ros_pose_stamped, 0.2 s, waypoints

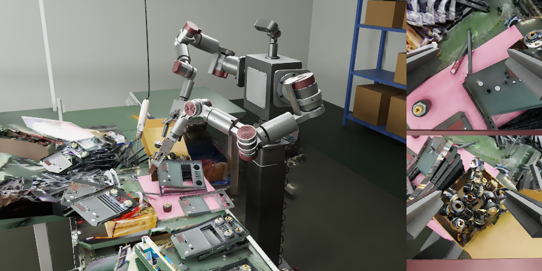R 450 -69 177, 43 29 -86, 55 -83 0, 83. L 584 136 135, 38 -38 -84, -57 -81 10, 81. Camera 938 1738 880, -32 -88 -34, -94 34 0
right_pose: {position: {x: 0.4500, y: -0.0693, z: 0.1766}, orientation: {x: -0.923, y: -0.279, z: -0.254, w: 0.078}}
right_gripper: {position: 0.0825}
left_pose: {position: {x: 0.5842, y: 0.1359, z: 0.1354}, orientation: {x: 0.920, y: -0.277, z: 0.246, w: 0.131}}
left_gripper: {position: 0.0814}

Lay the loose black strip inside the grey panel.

right_pose: {position: {x: 0.4522, y: -0.0689, z: 0.1776}, orientation: {x: -0.923, y: -0.278, z: -0.254, w: 0.079}}
left_pose: {position: {x: 0.6092, y: 0.1102, z: 0.1112}, orientation: {x: 0.918, y: -0.274, z: 0.249, w: 0.142}}
